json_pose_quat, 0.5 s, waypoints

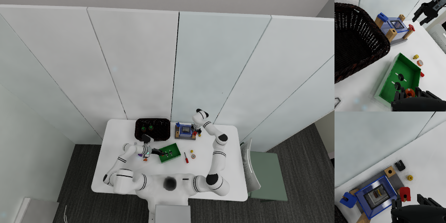R 453 -211 136, 12 -8 -99, -53 -85 0, 39. L 274 58 114, 16 -66 -73, -56 -67 48, 23. Camera -141 22 1462, 50 1 -86, 3 -100 1
{"right": {"position": [0.453, -0.211, 0.136], "rotation": [0.020, 0.959, -0.275, 0.066], "gripper": 0.039}, "left": {"position": [0.274, 0.058, 0.114], "rotation": [0.317, 0.897, -0.249, 0.179], "gripper": 0.023}}

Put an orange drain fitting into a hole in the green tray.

{"right": {"rotation": [0.020, 0.959, -0.275, 0.065]}, "left": {"position": [0.279, 0.035, 0.101], "rotation": [0.278, 0.816, -0.408, 0.300], "gripper": 0.000}}
